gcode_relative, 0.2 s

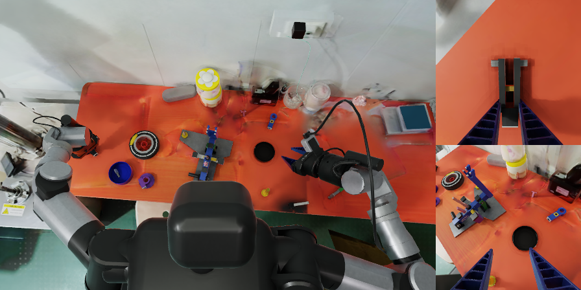R 330 -287 251, 52 58 -63, 64 -75 -17, 50. L 423 513 16, 16 17 -97, 70 -71 0, 25. Camera 41 -34 1244, 31 0 -95, -1 -100 0

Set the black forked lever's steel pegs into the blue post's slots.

T1 G91 G1 X0.0 Y0.0 Z0.0 A0.0 B0.0 C0.0 S50.1
T2 G91 G1 X-3.2 Y2.0 Z-0.9 A0.2 B0.4 C-0.1 S0.0
